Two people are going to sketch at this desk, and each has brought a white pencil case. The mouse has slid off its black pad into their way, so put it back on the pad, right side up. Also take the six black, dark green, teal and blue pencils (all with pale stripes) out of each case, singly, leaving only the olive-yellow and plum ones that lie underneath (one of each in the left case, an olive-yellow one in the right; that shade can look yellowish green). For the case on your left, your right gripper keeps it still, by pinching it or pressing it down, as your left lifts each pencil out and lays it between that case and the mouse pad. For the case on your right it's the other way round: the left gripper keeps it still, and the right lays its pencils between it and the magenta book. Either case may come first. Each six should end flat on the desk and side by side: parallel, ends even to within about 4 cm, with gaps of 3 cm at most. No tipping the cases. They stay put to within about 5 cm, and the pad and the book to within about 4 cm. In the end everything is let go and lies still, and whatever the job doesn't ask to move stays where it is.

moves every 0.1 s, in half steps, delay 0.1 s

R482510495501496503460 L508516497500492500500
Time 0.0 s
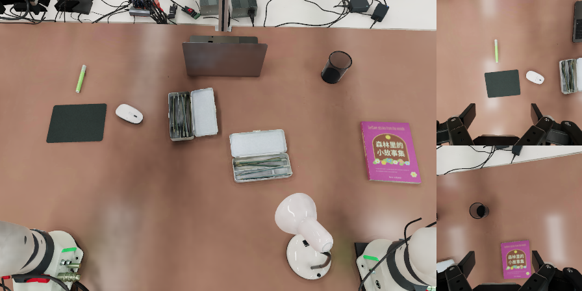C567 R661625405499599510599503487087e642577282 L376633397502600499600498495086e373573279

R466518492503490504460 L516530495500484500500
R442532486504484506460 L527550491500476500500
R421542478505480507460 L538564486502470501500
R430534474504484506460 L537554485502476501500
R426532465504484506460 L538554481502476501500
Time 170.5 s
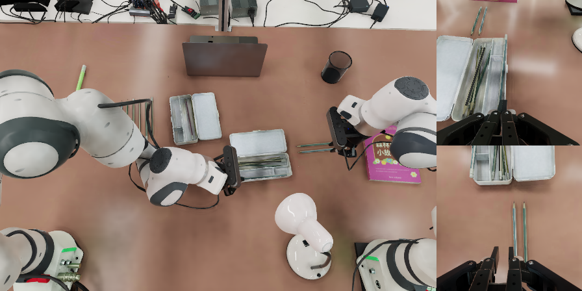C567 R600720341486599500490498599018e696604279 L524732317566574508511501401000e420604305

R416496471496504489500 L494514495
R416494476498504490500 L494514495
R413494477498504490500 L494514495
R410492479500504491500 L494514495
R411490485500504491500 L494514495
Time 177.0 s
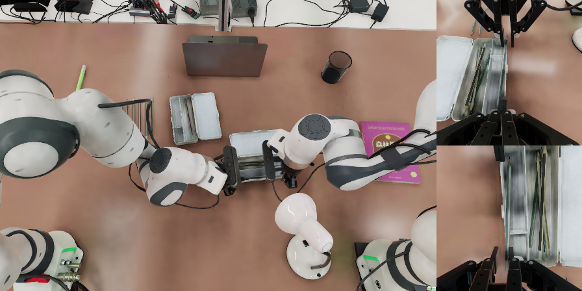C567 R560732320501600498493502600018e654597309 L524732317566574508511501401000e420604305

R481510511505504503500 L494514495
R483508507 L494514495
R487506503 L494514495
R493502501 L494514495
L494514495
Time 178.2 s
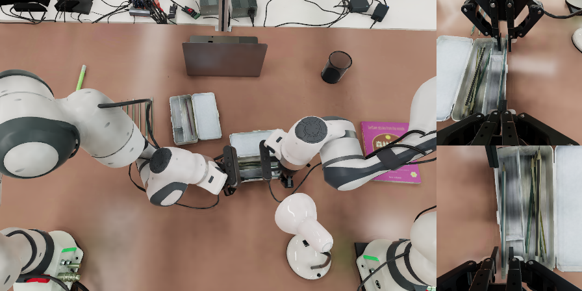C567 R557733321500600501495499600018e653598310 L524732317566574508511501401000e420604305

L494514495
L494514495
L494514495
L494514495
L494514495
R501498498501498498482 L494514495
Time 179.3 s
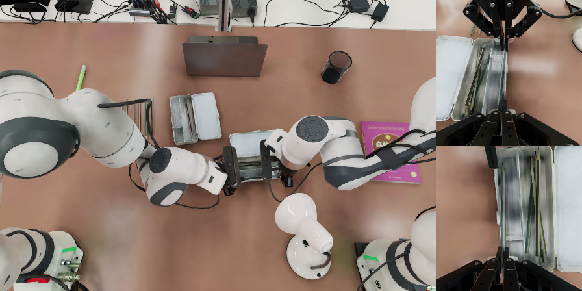C567 R557733321499600500495500600006e654599310 L524732317566574508511501401000e420604305

R502478505 L494514495
R502468510 L494514495
R502460514 L494514495
R503456517 L494514495
R503452513 L494514495
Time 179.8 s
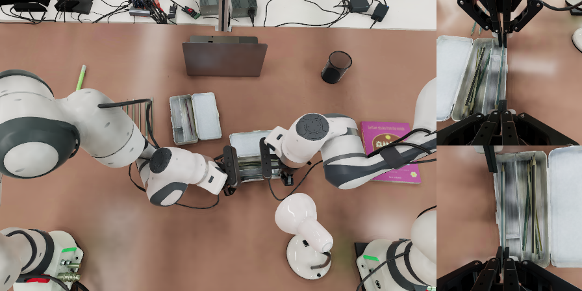C567 R557729322500600501495499600006e655598309 L524732317566574508511501401000e420604305

R504450509 L494514495
R521450511 L494514495
R538450514 L494514495
R565468522496498503495 L494514495
R586484521496498504495 L494514495
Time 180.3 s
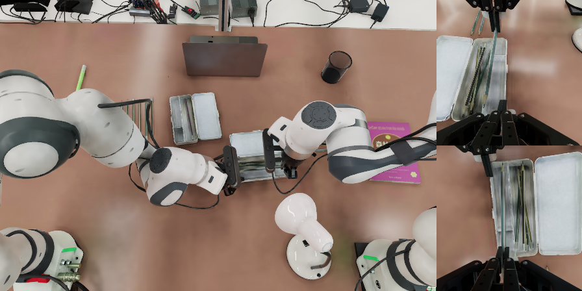C567 R559720326500600502495498600006e661596305 L524732317566574508511501401000e420604305

R593498515495498506495 L494514495
R594506514494496508495 L494514495
R585506514494496513495 L494514495
R581506516495494515495 L494514495
R552502508496496513495 L494514495
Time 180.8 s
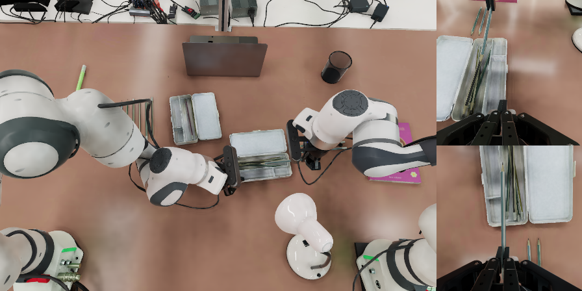C567 R577719332499600501494499600006e675595295 L524732317566574508511501401000e420604305

R551502510496496516495 L494514495
R555502512498494517495 L494514495
R567502518498494517495 L494514495
R550502512499494515495 L494514495
R552504513498496517495 L494514495
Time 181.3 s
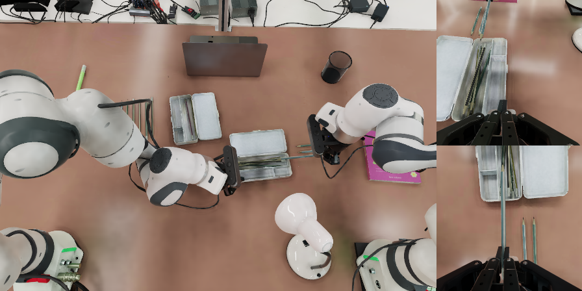C567 R590720335495600500493500600006e686599287 L524732317566574508511501401000e420604305

R554506514498494517495 L494514495
R565510517498494517495 L494514495
R550508512497496514495 L494514495
R548524511499496515495 L494514495
R546538512499496515495 L494514495
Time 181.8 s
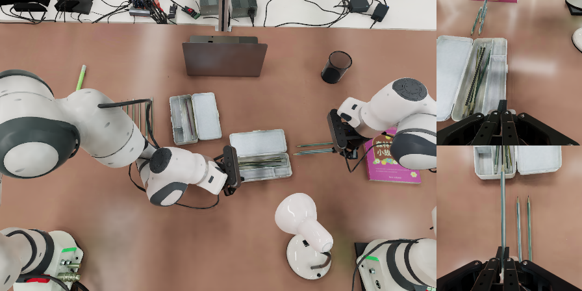C567 R604721340489599499491500600006e696603277 L524732317566574508511501401000e420604305

R546548512499496515495 L494514495
R533540510498496513495 L494514495
R521540511499496511495 L494514495
R511538514500498509495 L494514495
R504538513501498507495 L494514495
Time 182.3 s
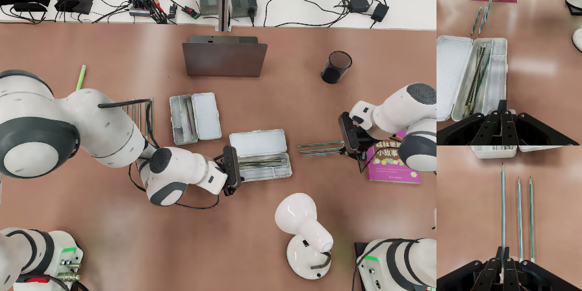C567 R613729341485599498490501599006e701608273 L524732317566574508511501401000e420604305

R498532513501498507495 L494514495
R494528513501496507495 L494514495
R492526512500496504495 L494514495
R492526512 L494514495
R490522511 L494514495
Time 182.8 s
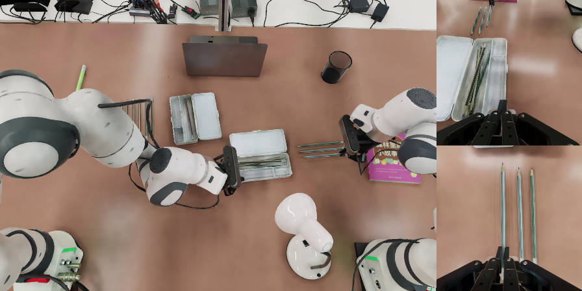C567 R615734342484599498489500599006e702610275 L524732317566574508511501401000e420604305

R490522511 L494514495
R490522511 L494514495
R491520509 L494514495
R489518508 L494514495
R489512508 L494514495
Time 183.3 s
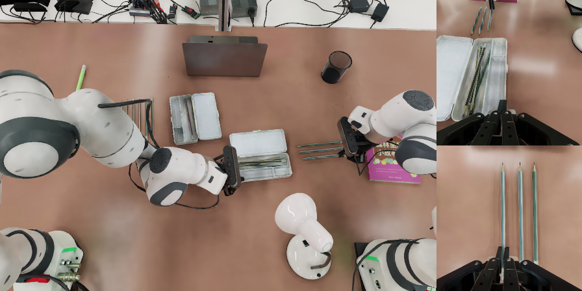C567 R615737342484599498488501599006e702612277 L524732317566574508511501401000e420604305

R489510508 L494514495
R489508508 L494514495
R489506508 L494514495
R489506508 L494514495
R489506508 L494514495
R490506506 L494514495
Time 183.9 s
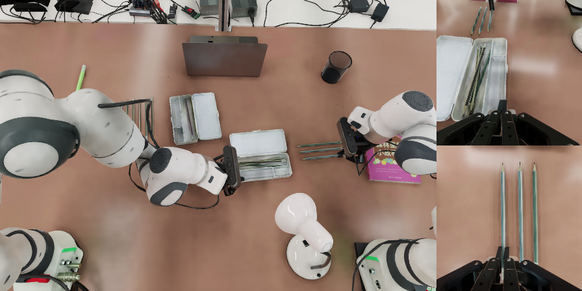C567 R615738342483599498488500599006e702612278 L524732317566574508511501401000e420604305

R493504505 L494514495
R496502503 L494514495
L494514495
L494514495
L494514495
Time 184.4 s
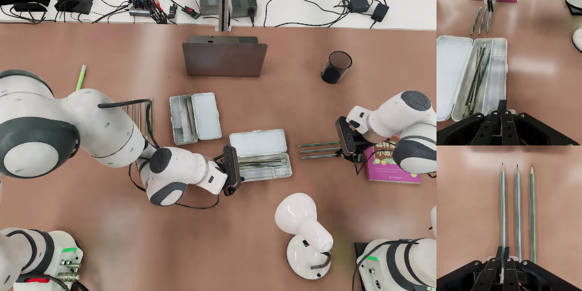C567 R614739343482598498488500599006e702613279 L524732317566574508511501401000e420604305

L494514495
R501478498500502500514 L494514495
R501460498500502500511 L494514495
R487424496500502500511 L494514495
R473398487 L494514495
R453406474 L494514495
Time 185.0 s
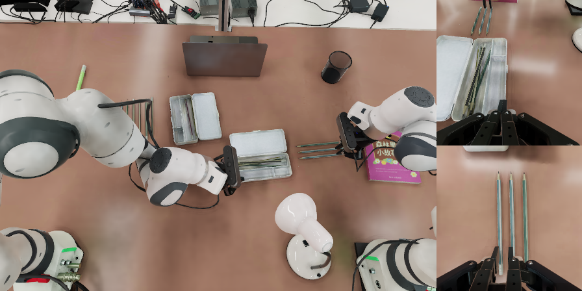C567 R612733346481598500489498599017e702612278 L524732317566574508511501401000e420604305

R437426464496498494500 L494514495
R429450460495500493500 L494514495
R449474463493500492500 L494514495
R445488468494502490500 L494514495
R440496472495502488500 L494514495
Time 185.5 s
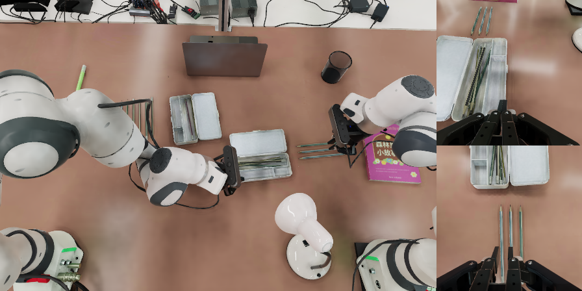C567 R599720344480598501489497599016e699608279 L524732317566574508511501401000e420604305

R428500475496502487500 L494514495
R446500482496502487500 L494514495
R445500490498502486500 L494514495
R442502495499504484500 L494514495
R433502495499504484500 L494514495
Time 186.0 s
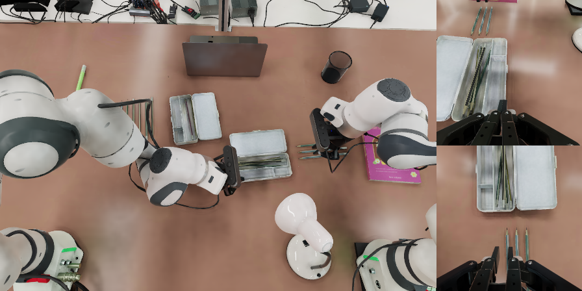C567 R585719339481598499489499599016e693607289 L524732317566574508511501401000e420604305

R450504497499504484500 L494514495
R445502499499504484500 L494514495
R442502500501504485500 L494514495
R431502499501504485500 L494514495
R450500502500504487500 L494514495
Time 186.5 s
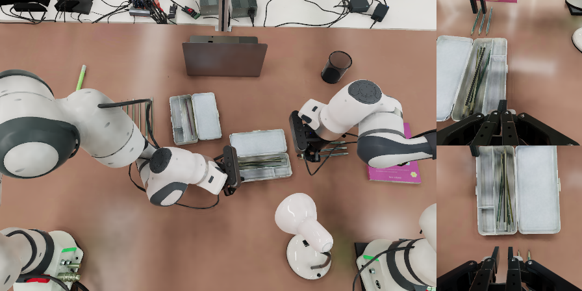C567 R571720337484599498490500600016e682605300 L524732317566574508511501401000e420604305

R444500501502504487500 L494514495
R441500502503504486500 L494514495
R436502499503504486500 L494514495
R448500501503504486500 L494514495
R455502504502504487500 L494514495
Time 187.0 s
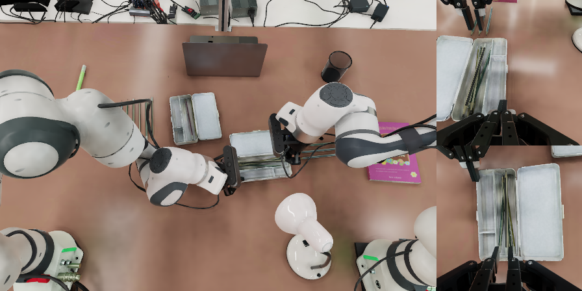C567 R556721335486599498491500600016e669605309 L524732317566574508511501401000e420604305

R468504506502504487500 L494514495
R476506508502504487500 L494514495
R481506506502504487500 L494514495
R487506504502504487500 L494514495
R493506505503502490500 L494514495
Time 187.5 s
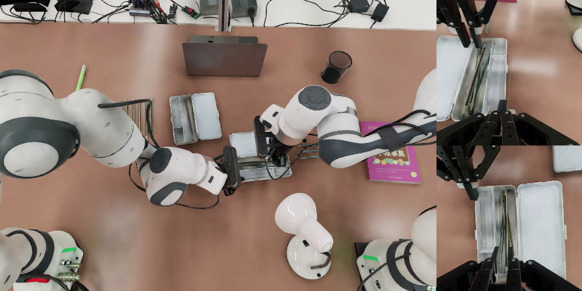C567 R547723334488599498491500600016e659605314 L524732317566574508511501401000e420604305

R497508505503502490500 L494514495
R501508507503502490500 L494514495
R505504507502502492500 L494514495
R505506507502502492500 L494514495
R505508507504502493500 L494514495
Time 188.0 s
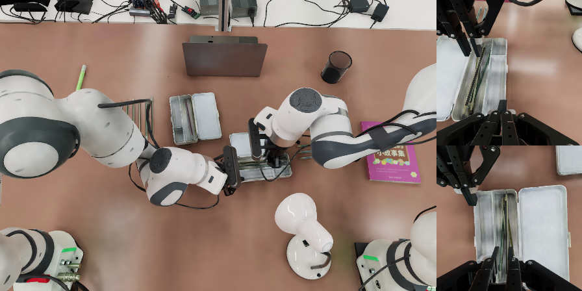C567 R544725334490599498491501600016e655606316 L524732317566574508511501401000e420604305

R507508508504502493500 L494514495
R505504507503502495500 L494514495
R507498508504502496500 L494514495
R506496510504502496500 L494514495
R507496508504502496500 L494514495
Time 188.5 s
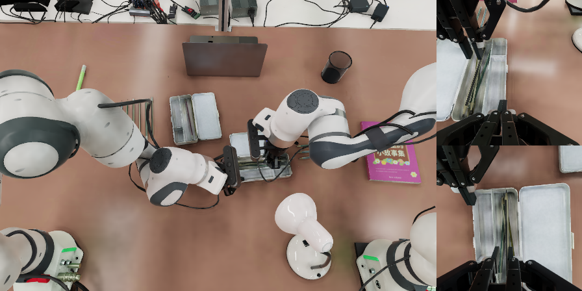C567 R544726334491600498492502600016e654606316 L524732317566574508511501401000e420604305

R507496508504502496500 L494514495
R507496508504502496500 L494514495
R507496508 L494514495
R506496505 L494514495
R505496503 L494514495
L494514495
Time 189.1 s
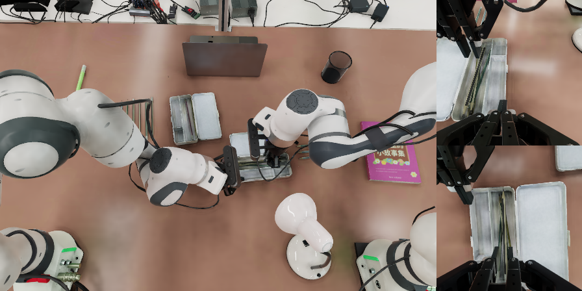C567 R545726335492600500492500600016e653605316 L524732317566574508511501401000e420604305

L494514495
R501502494 L494514495
R499502493 L494514495
R499502493 L494514495
R499502493 L494514495
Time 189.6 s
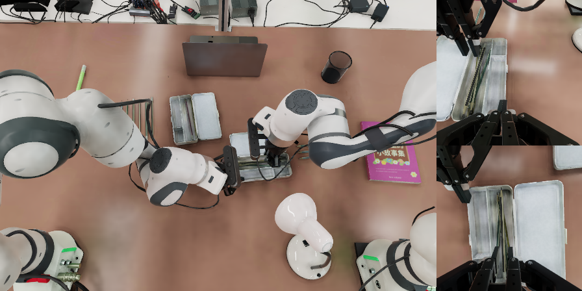C567 R545726335493600501493499600016e652604315 L524732317566574508511501401000e420604305

R498502495 L494514495
R498502495 L494514495
R498502495 L494514495
R498502495 L494514495
R500502496 L494514495
R499502497 L494514495
L494514495
L494514495
L494514495
R495514497 L494514495
R490528497498498504500 L494514495
R490528497 L494514495
R489530499 L494514495
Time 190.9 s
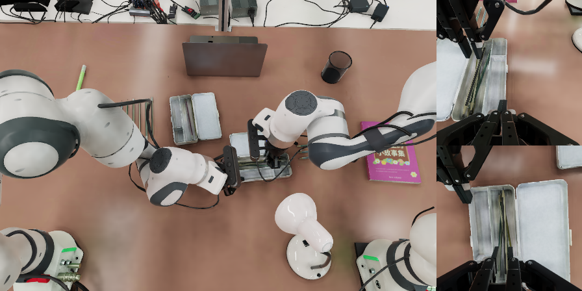C567 R545728334493600499493500600016e652604315 L524732317566574508511501401000e420604305

R487528503 L494514495
R487524507 L494514495
R487524509 L494514495
R485522512 L494514495
R484520514 L494514495
